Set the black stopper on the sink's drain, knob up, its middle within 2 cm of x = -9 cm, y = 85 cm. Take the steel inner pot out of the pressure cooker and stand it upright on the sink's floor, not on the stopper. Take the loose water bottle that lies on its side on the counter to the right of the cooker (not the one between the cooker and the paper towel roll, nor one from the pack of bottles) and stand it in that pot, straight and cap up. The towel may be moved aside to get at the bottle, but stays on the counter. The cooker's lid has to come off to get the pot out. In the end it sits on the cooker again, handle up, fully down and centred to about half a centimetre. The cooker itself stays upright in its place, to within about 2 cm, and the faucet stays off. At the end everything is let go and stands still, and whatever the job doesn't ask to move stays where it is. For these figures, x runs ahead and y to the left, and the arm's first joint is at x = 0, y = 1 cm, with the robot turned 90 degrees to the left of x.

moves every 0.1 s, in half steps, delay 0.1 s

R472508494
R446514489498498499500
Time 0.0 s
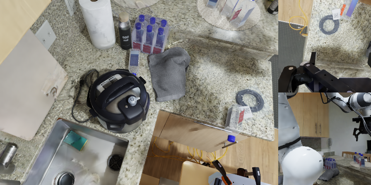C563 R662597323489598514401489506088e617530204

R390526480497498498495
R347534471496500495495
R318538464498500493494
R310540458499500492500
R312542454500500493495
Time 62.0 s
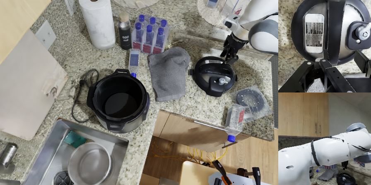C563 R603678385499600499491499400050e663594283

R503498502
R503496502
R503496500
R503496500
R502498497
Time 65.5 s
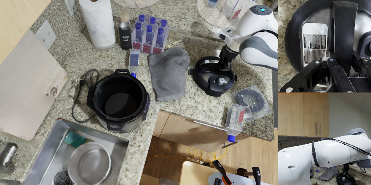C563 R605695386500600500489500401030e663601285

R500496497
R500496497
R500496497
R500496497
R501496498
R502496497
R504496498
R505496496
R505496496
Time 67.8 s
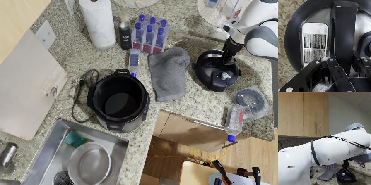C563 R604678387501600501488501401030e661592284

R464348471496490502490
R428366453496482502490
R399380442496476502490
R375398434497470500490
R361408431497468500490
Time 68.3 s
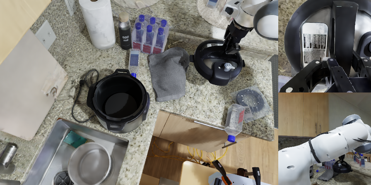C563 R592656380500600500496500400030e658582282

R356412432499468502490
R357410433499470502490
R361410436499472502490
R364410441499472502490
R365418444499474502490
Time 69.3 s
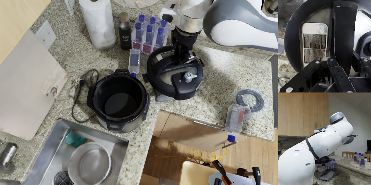C563 R533636351501600501536500407030e633571288

R369470462496476505490
R369476465495476504490
R368482466495474504490
R366486469496474502490
R366486469496474502490
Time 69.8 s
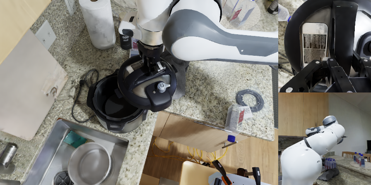C563 R503634337500600502553501415030e613572290

R364488471496474502490
R384504481496476502490e382546497
R402522491494480501490
R442538511494486501490
R475552526492494501490
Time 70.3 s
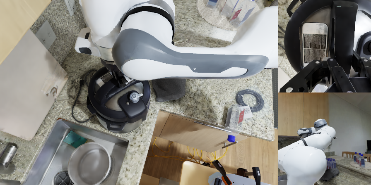C563 R481634326500600503564502423030e595574288

R500548537492498501490
R508538539490500503490
R507522538492500504490
R504512531495498504490
R501506528
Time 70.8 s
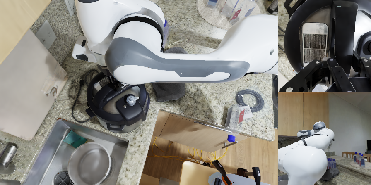C563 R480640327501600501565500424030e592578289

R502504527
R501504526
R501504526
R500504523
R500504513
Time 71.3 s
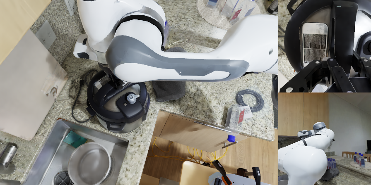C563 R480641329501600501565501424030e592579289

R500504503
R499500494
R500498493
R500496493
R501496498
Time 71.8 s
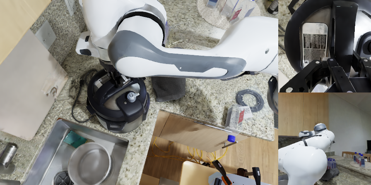C563 R480642330499600499566500425030e592582290

R501498498
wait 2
R504504501
R504508501
R506518502
R507528500500500500490
R507538500
R507544500
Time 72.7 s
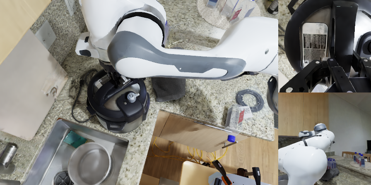C563 R480643330500600499566499425030e592582291

R506544502
R503540502
R500530503
R498522503
R496516502501502506490
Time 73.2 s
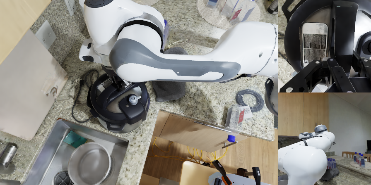C563 R481648330502600498566497425030e592584292

R496512502501502506490
R499510502
R500508500
R498506499
R501506498
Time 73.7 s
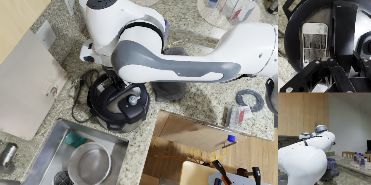C563 R481649330500600498567499425030e593585292

R501506498
R501504498
R501504498
R501504498
R501504498
R500504497
R500504497
R500504497501500498532
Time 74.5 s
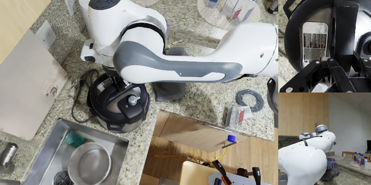C563 R481649331499600498566500425030e594584292

R500504497501500498532
R500504497501500498532
R504504498500500497523
R504502501500500497514
hold
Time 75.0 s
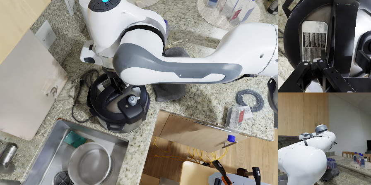C563 R480650330499600499566500424060e594584292

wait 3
R500482500
R500464500
R510428500500504500508
R520400500498510499508
R566406499498538499510
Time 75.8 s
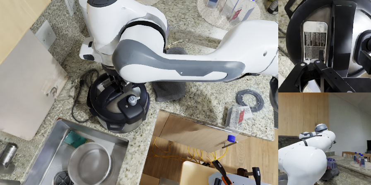C563 R481645330498600499565500424068e595582291

R612424501500566497500
R652456501500588497506
R677482497498598499500
R683494492498602499505
R677498487502602501500
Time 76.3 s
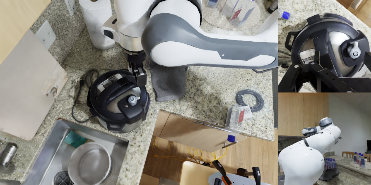C563 R500633332501600498524498403079e611573290

R670500482503602502505
R666498479506604502500
R664504478508604503505
R667510477510602503500e662474414
R664520478510598503500e656482405
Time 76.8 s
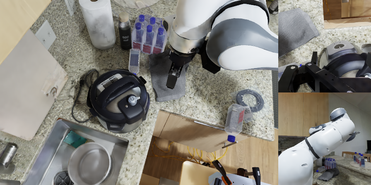C563 R534636332502600497457498410086e641567282

R661526475512594504500
R652534477514590505500
R646538479516586505500
R639544481519580504500
R635548483521574506500
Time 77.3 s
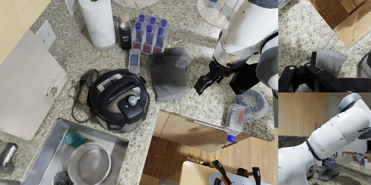C563 R566647327502600496413500451087e665565265

R629550484522572504500
R627550487522570504500
R626554489521570506500
R623556492521570506500e563526382
R613560492522564507500
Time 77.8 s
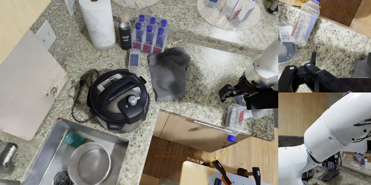C563 R595661322504600499400504498087e679565244

R603562492524558505500
R570568490524540505500
R542574487525524504500
R514566491523510502500
R498556496523502502500
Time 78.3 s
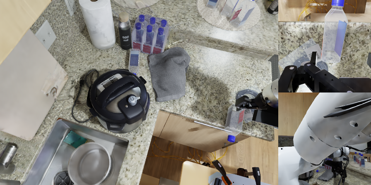C563 R615680316505600503405504531087e685568230

R488532506520498503500
R485514516519496502500
R484494525518494503500
R482484531516494502500
R480478533516494502500
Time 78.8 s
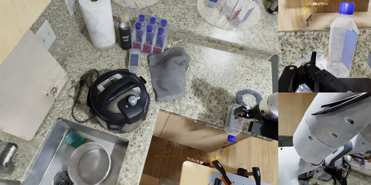C563 R617689311505600506406503533087e687570228

R479476534516494502500
R479476534516494502500
R479476534516494502500
R482478527514496501500
R486482519510496500500
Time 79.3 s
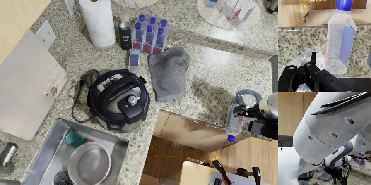C563 R616688314504599510405501532087e687570228

R489486512
R494492505
R496498502
hold
hold
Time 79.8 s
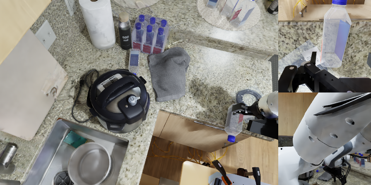C563 R615686316504599514405500530087e687570229

hold
R502502497
R504502498
R505502496
R505502496
R505502496
R505502496
R504502498
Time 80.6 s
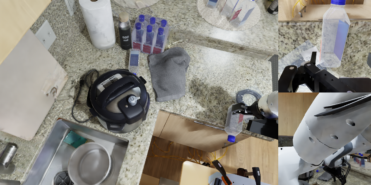C563 R614686316504599514405500530087e687571228

hold
hold
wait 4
R500510500506500499500
R500520503514500495500
R499536504526500492500
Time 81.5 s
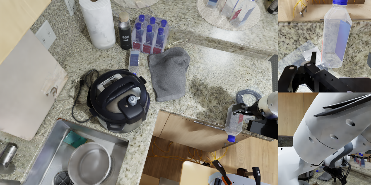C563 R615687316505599515405501531087e687571228

R494548505537500490500
R488556506544498491500
R484560505546498492500
R481560506544498491500
R484560505542498491500
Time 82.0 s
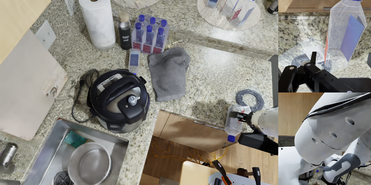C563 R617697317514590541405501531087e689576231

R485560504536498492500
R486560499530498493500
R487554498525500494500e490524570
R488546496519500494500e482510574
R491532498514500495500
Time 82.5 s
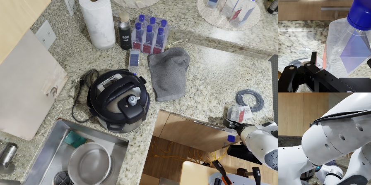C563 R616707316518580557405500531087e691583238

R495520504511498496500
R501510506505498496500e472472547
R505506506e475470534
R508502506
R509500504
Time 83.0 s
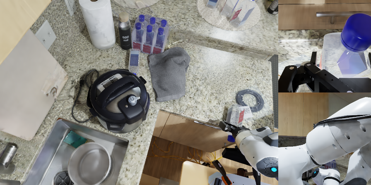C563 R614711316519578560405499531087e689585245

R512500501
R510500500
R507498500502498497460
R504498501501498498460
R502498501501498498460e471460528
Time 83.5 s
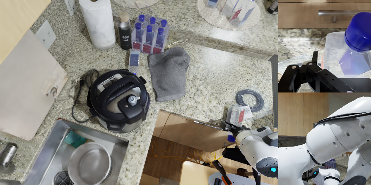C563 R615711316520577561405500531078e688582247

R498500499500498500460e468460529
R500500497499498502460
R501502498497500500460
R501504498497502500460
R501504498497502500460
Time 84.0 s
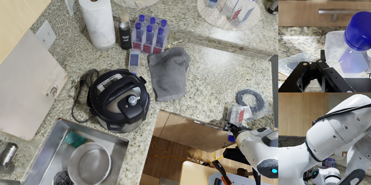C563 R615710316519576562404500529060e683577251

hold
hold
hold
hold
hold
hold
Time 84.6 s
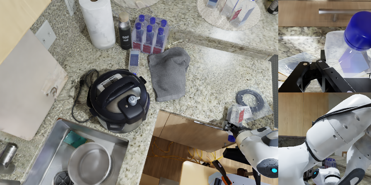C563 R615710316519576562405500530060e683576251

hold
hold
hold
R502490501496500502490
R502478504493500502490
R502450511486500505490
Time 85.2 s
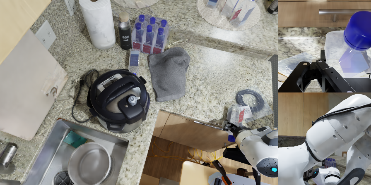C563 R615710316519578560405500531060e683574249

R502424517482498507490e470412447
R493396522482502511490e458392436
R482372527484506515490
R465362526487512518490
R452362524487516520490
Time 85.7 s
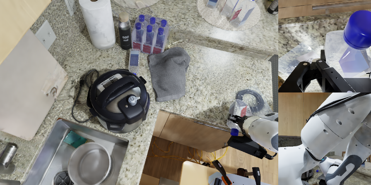C563 R613699319513588546408493539059e681567242

R432368514487516520490
R420374507488516519490
R399388492493510512490
R384400478498504506490
R370416463
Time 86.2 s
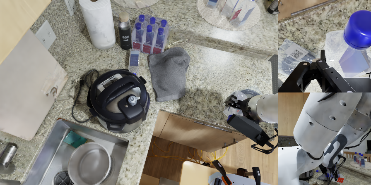C563 R598676322502594534418482554059e675556235

R368426453504496491490
R364432451506496489490e450470553
R360432453507498488490e439470565
R360430457507498488490
R359426465508500489490
